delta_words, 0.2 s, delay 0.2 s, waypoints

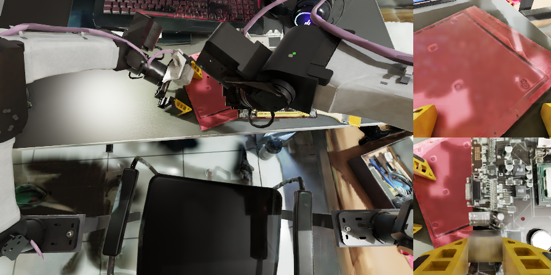R 81 427 236, 1 88 48, 100 -1 1, 27. L -38 537 292, 83 51 -24, -29 3 -96, 94. Camera 550, 0 96 29, 100 0 0

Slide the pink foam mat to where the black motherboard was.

R tipaway 0 close 27 L left 45 up 41 away 9 tipnear 2 ccw 2
